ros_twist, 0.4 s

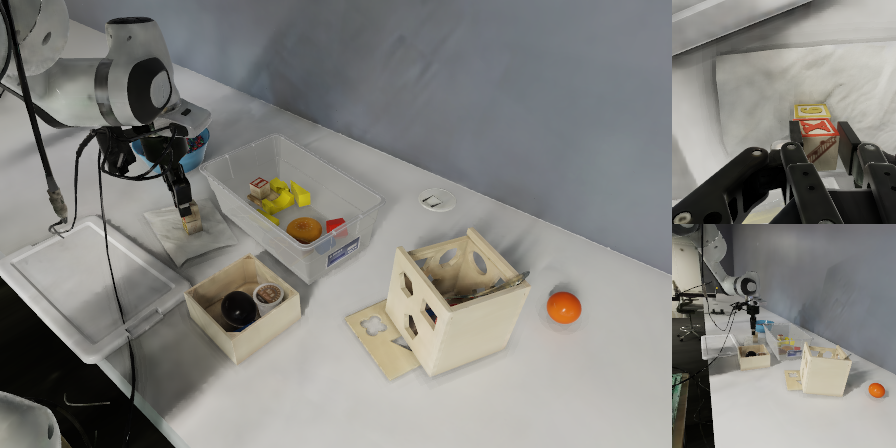R 470 321 69, 1 -4 -100, 33 94 -3, 30. Camera 89 -397 661, 58 50 -64, 65 -76 -1

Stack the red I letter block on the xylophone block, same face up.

twist: {linear: {x: -0.003, y: -0.001, z: -0.005}, angular: {x: 0.01, y: 0.02, z: 0.00}}
gripper: {position: 0.053}
